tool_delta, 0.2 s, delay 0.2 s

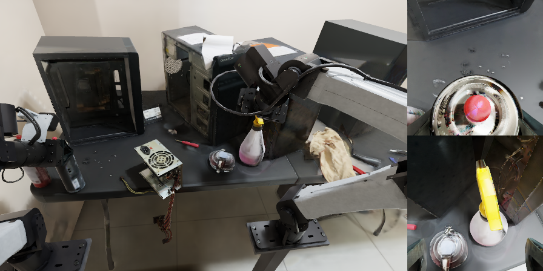R 179 305 520, 14 66 74, 98 4 -22, 79. L -372 424 429, 3 65 76, 100 -5 0, 52. Camera 566, 4 62 78, 100 -7 0

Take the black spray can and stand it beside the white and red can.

R503514502490501501501 L507491503503509503459
